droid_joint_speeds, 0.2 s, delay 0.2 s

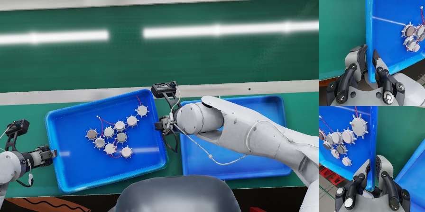R joints -27 -57 3 -94 16 37 38, 352 4 66, 4 47 -88, 18 -87 -45, 10. L joints 109 -34 -91 -106 4 12 -54, 283 334 67, 23 -41 -89, 19 -87 45, 10. Camera 191 12 1294, 18 -1 -98, -5 -100 0

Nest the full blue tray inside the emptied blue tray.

[-0.10, -0.02, 0.11, 0.01, -0.13, 0.02, 0.09, 1.00, 0.00, -0.04, -0.02, 0.00, 0.03, 0.00, -0.03, 1.00]
